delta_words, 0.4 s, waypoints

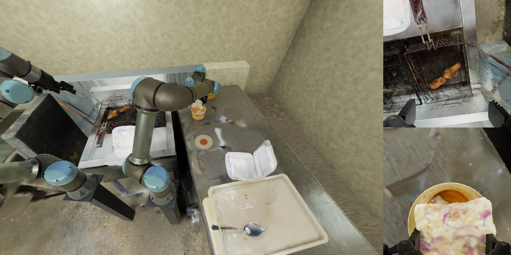R 61 757 940, 0 100 0, -93 0 37, 73. L -703 464 685, 2 87 50, -100 0 4, 87. Camera 898, 0 74 67, 100 0 0

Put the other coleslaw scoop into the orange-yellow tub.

R down 30 close 40
